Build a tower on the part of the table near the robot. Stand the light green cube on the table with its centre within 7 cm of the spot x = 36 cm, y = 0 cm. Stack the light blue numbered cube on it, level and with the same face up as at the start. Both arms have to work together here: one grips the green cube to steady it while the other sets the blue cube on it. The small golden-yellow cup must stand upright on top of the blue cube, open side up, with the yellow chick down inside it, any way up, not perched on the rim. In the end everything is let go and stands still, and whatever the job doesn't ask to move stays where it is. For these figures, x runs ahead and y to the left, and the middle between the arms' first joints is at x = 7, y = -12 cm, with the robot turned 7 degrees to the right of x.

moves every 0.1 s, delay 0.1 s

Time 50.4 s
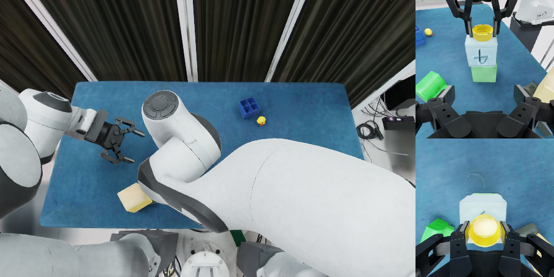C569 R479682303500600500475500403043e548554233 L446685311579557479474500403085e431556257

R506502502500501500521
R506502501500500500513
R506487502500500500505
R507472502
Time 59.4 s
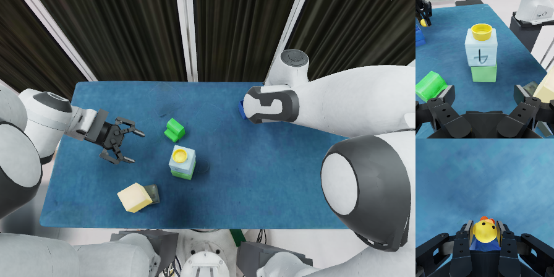C569 R556702351501600501438501422033e562566261 L446685311579557479474500403085e431556257

R450451455
R452464454498502501490
R456474456498503501490
R472483465498503501490
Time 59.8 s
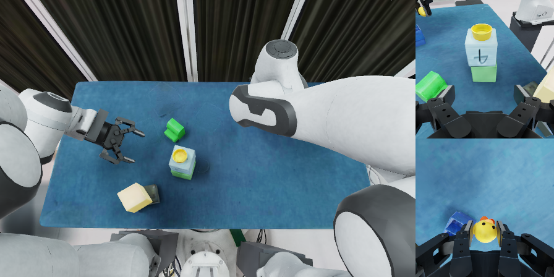C569 R541688343501600502439502421033e559558248 L446685311579557479474500403085e431556257

R474484467498503501490
R472483467498503501490
R466480465498503501490
R472483470498503501490
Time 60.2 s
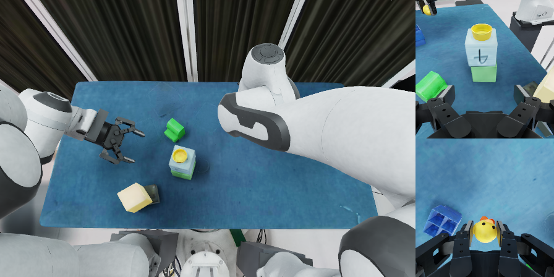C569 R532685337501600501439502421033e558556242 L446685311579557479474500403085e431556257

R470481469498503501490
R469481467498503501490
R465479465498503501490
R473483469498503501490
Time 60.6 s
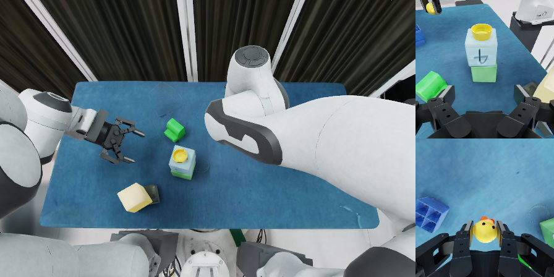C569 R523681332501600501439502421033e556554238 L446685311579557479474500403085e431556257

R472482468498503501490
R471482467498503501490
R466481465498503501490
R474484470498503501490
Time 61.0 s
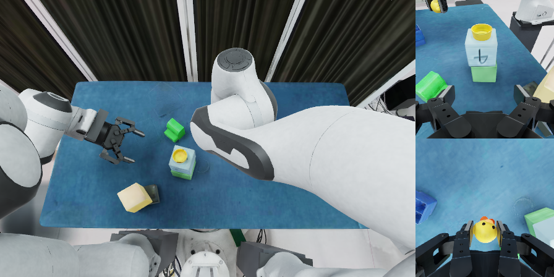C569 R512677326500600501439501421033e555553233 L446685311579557479474500403085e431556257

R473483469
R472482468498503500490
R468481465498503500490
R475484470
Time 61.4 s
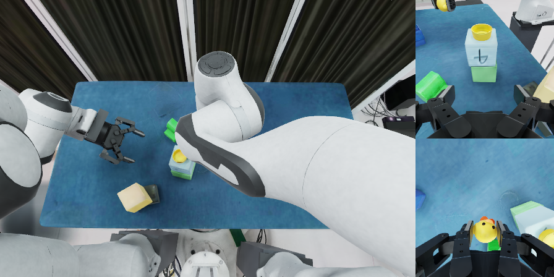C569 R504674321500600501439501421033e554553230 L446685311579557479474500403085e431556257

R473482470
R472481471498503501490
R467480469498503501490
R474483474
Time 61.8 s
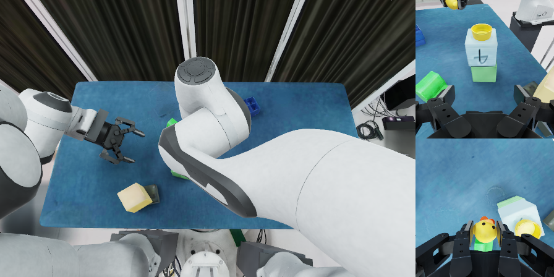C569 R495670315500600501439501421033e554552227 L446685311579557479474500403085e431556257

R472487473
R473492473498502500490
R473495473498502500490
R475496475497502500490
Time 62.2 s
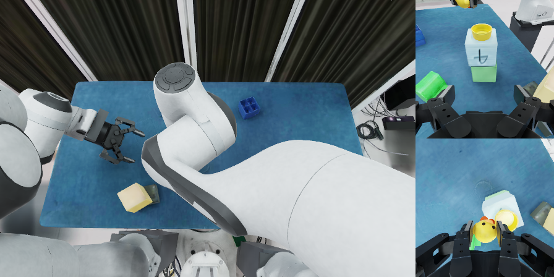C569 R486668310500600502439502421033e553552225 L446685311579557479474500403085e431556257

R483502480497503500490
R490507486497503500490
R495511490497503500490
R497513492497503500490
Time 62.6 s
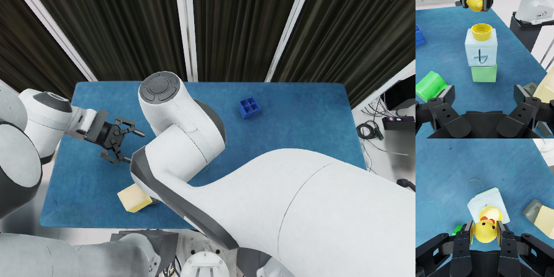C569 R481668305500600502439501421033e552552224 L446685311579557479474500403085e431556257

R497513493498502500490
R496512494
R496511495
R496511494
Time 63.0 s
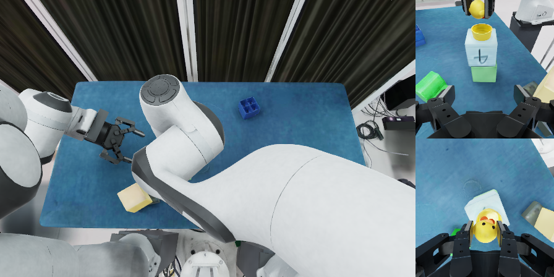C569 R481671305500600500438500421033e551552227 L446685311579557479474500403085e431556257

R497508495
R498506495
R499503495
R499502495
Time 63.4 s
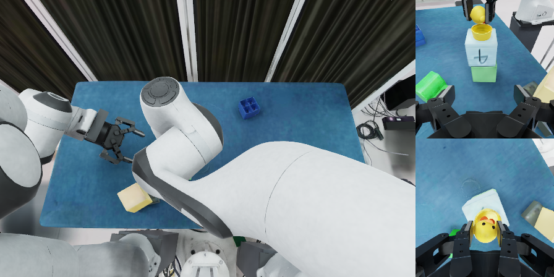C569 R480673305500600499438499421033e550553228 L446685311579557479474500403085e431556257

R499501495
R499501495
R499501495
R499501495
R500501495
R501501497
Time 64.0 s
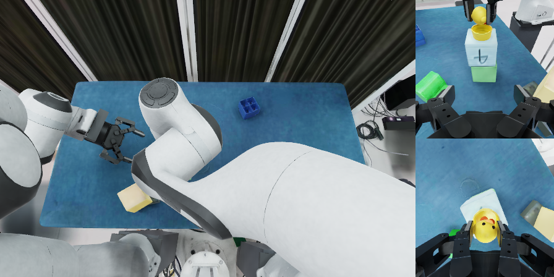C569 R479674304500600499438499422033e550553228 L446685311579557479474500403085e431556257

R503501499
R503500500
R503499500
R503499500
R503499500
R503499500
R503499500
R503499500
R503499500
R503499500
R503498500
R502498501
R502498501
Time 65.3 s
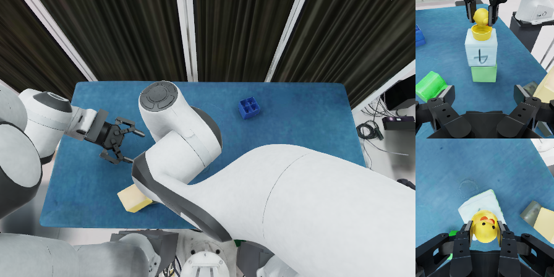C569 R480674303500600500437500422033e550553228 L446685311579557479474500403085e431556257

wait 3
R501502500
R501504499
R501507499
R501509499
R500507500
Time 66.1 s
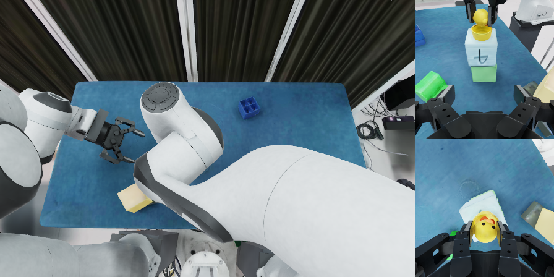C569 R480675303500600500437500422033e550553228 L446685311579557479474500403085e431556257

R499505500
R498504501500500500517
R497503501500500500517
R497503501499500500517
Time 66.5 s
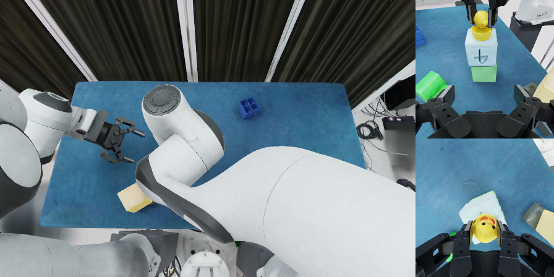C569 R481676303500600500437500422036e550553228 L446685311579557479474500403085e431556257

R497503501499500500510
R497492501
R497481501
R497463501
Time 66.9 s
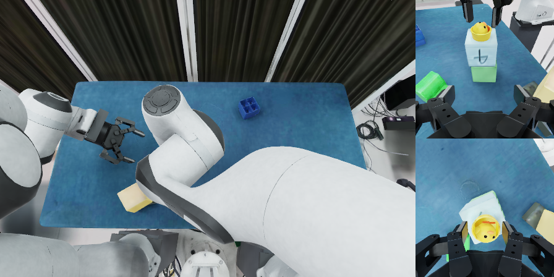C569 R481675303500600501437501422050e551553227 L446685311579557479474500403085e431556257

R498447500
R498444498
R498447496
R498465495497500501500
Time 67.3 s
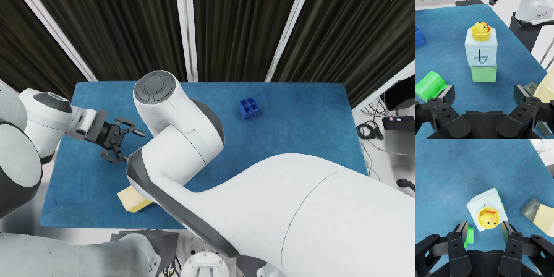C569 R481663305501600503437503423050e553552222 L446685311579557479474500403085e431556257

R498482494496499501500
R498494495495499501500
R497499495494498501500
R497500495494498501500
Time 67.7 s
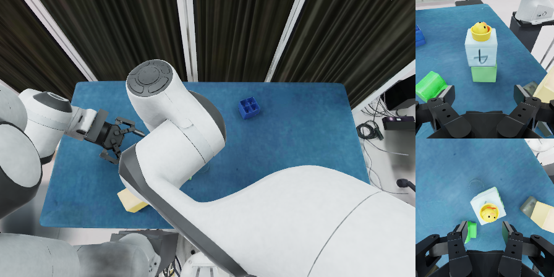C569 R481657304501600505436504423050e554551217 L446685311579557479474500403085e431556257

R496500496495498501500
R496500496495498501500
R496500496495498501500
R496500496495498501500
R496500496495498501500
R496500496495498501500
R496499497496498501500
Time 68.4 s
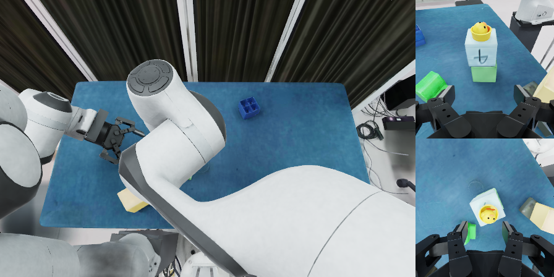C569 R481657304501600503436503423050e554551217 L446685311579557479474500403085e431556257

R496499500497499501500
R496500501
R497500501
R497501501
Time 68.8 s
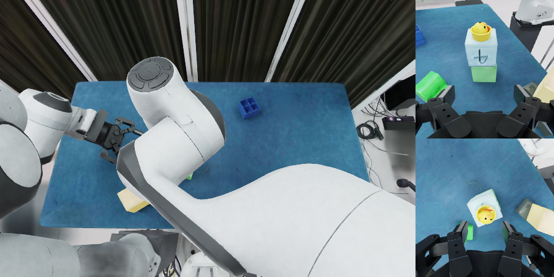C569 R481656303501600501437501422050e554551218 L446685311579557479474500403085e431556257

R498501501
R498501501
R498500501
R498500501
R498500501
R498500501
R498501501
R498501501
R498501501
hold
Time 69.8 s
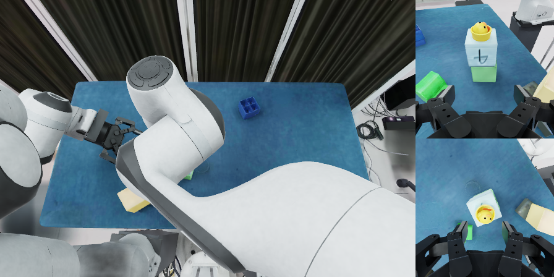C569 R480656303500600501437501422050e554551218 L446685311579557479474500403085e431556257

hold
hold
hold
hold
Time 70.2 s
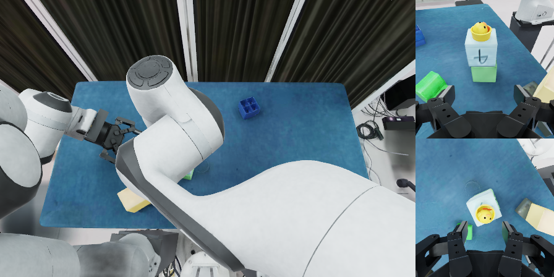C569 R480657303500600500437500422050e554551219 L446685311579557479474500403085e431556257

hold
hold
hold
hold
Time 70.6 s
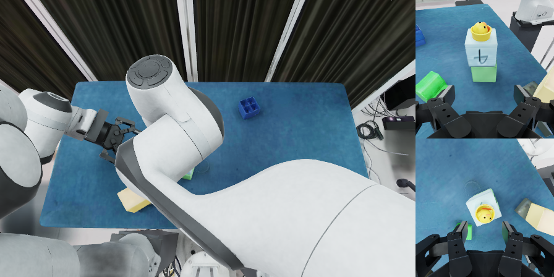C569 R480657303500600500437500422050e554551219 L446685311579557479474500403085e431556257

hold
hold
hold
hold
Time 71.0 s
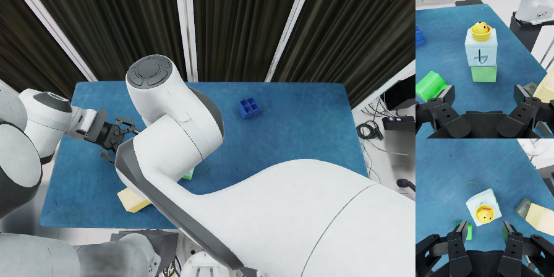C569 R480657303500600500437500422050e554551219 L446685311579557479474500403085e431556257

done
